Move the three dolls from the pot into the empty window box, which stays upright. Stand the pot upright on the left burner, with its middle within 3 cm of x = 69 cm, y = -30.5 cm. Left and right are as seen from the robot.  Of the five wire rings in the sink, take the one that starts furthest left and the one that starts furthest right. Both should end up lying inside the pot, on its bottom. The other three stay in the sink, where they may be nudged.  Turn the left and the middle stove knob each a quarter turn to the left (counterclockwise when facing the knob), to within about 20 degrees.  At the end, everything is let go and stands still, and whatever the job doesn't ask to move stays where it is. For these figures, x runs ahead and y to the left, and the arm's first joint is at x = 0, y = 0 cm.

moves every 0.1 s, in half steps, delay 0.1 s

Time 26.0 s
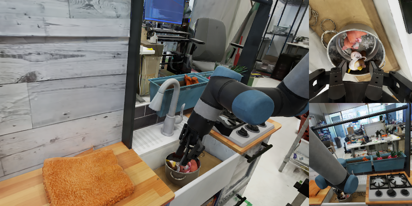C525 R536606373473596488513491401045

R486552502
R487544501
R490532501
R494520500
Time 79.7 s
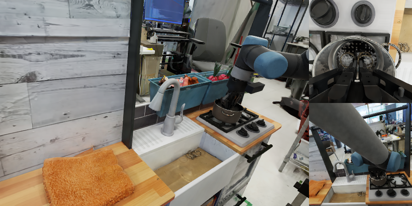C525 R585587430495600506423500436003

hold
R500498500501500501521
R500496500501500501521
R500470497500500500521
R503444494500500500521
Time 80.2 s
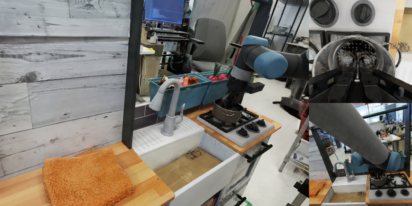C525 R585587430495600507423500436007

R506400492500500500513
R509366489
R515348483
R519342479
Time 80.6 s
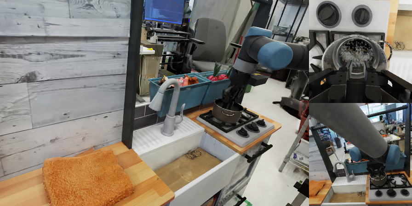C525 R585577429495600507423500436024

R520366478
R519392479
R515428483
R512454489
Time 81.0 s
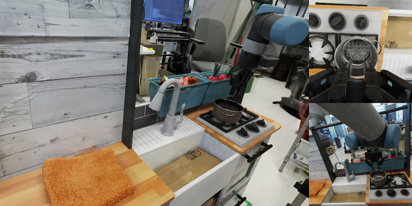C525 R587560427495600507423500436024

R509474492
R506486495
R506492497
R504494499
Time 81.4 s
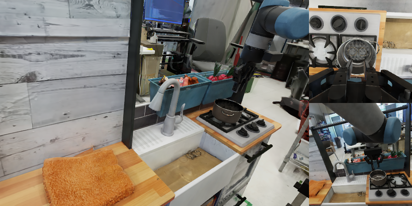C525 R588557426495600507423500436024

R504496499
R504498499
hold
hold
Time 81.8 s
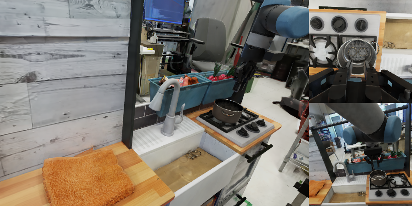C525 R588557426495600507423500436024

hold
hold
hold
hold
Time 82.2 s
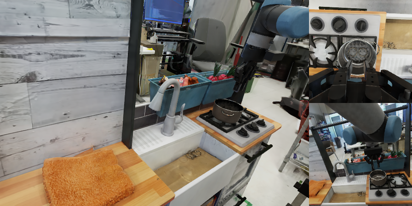C525 R589557426495600507423500436024

hold
hold
hold
hold
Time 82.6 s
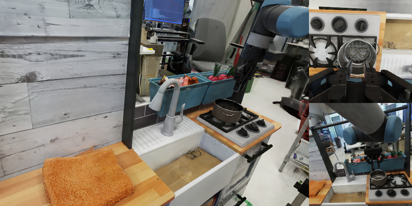C525 R589557426495600507423500436024

hold
hold
hold
hold
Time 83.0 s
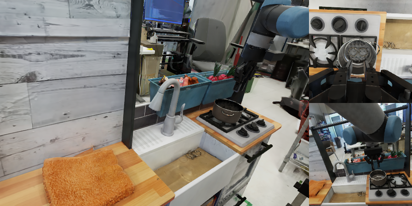C525 R589557426495600507423500436024

done
